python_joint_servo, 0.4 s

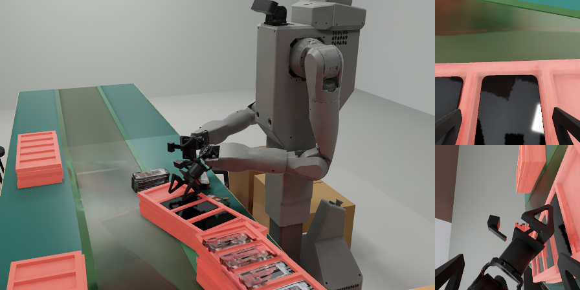R joints 15 -32 15 105 -111 -33 11, 470 -104 213, 58 81 1, 0 1 -100, 89. L joints -6 0 -24 -100 24 31 -53, 547 88 127, 74 31 -59, 35 -94 -5, 89. Camera 951 1707 943, -31 -89 -34, -94 33 0
right.servo_j([0.255, -0.566, 0.268, 1.841, -1.930, -0.568, 0.185])
right.gripper.move(0.089)
left.servo_j([-0.097, -0.007, -0.423, -1.743, 0.418, 0.547, -0.931])
left.gripper.move(0.089)

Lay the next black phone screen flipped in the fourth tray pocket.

right.gripper.move(0.090)
left.servo_j([-0.179, 0.024, -0.292, -1.996, 0.534, 0.728, -0.770])
left.gripper.move(0.090)
